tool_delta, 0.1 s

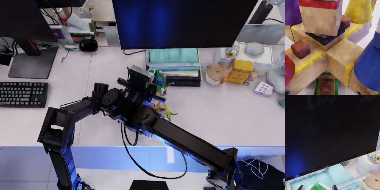R 16 567 349, 47 5 88, 88 -2 -47, 24. L -54 881 350, 94 35 0, 0 -1 -100, 58. Camera 945, -2 90 43, 100 3 0

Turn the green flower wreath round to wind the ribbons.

R500500500505500500485 L500500500500500500501
